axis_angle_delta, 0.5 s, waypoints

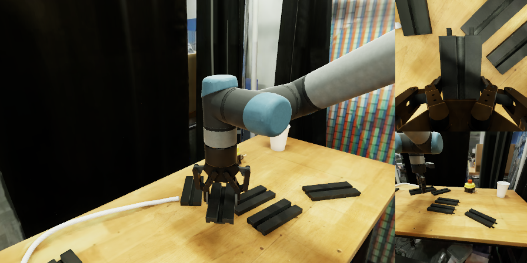R 514 154 95, 0 -1 -100, -69 -73 1, 60. Camera 89 487 477, 79 -50 -35, -55 -83 -5

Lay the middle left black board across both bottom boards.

position: -0.5 -9.0 -1.8; rotation: 0.00 0.00 1.00 38.7; gripper: 2.0
